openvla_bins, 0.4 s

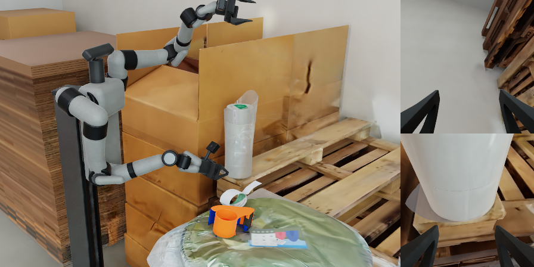R 91 157 1990, 75 20 63, 57 27 -77, 59. L 191 -459 1770, 92 21 -34, -17 98 14, 64. Camera 874, 0 -94 -34

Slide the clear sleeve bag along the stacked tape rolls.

142 126 145 128 127 125 169 128 128 128 129 128 128 181
